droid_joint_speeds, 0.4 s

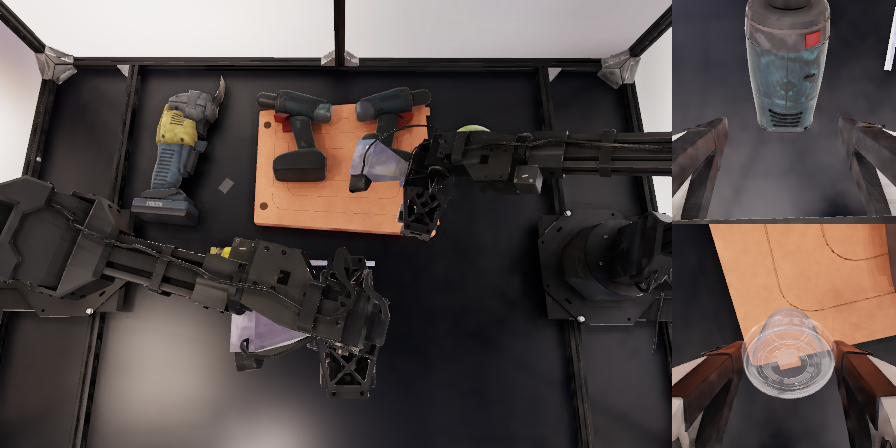R joints -16 4 28 -1 57 -2, 95 -140 80, 0 0 -100, 97 -23 0, 46. L joints -15 31 -40 0 99 164, -124 -19 221, 0 1 -100, 100 2 0, 60. Camera -147 -15 819, 27 2 -96, 2 -100 -1

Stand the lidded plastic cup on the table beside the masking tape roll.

[-0.23, -0.22, 0.30, 0.00, -0.09, -1.56, 0.28, 0.00, 0.00, 0.00, 0.00, 0.00, 0.00, 0.00]
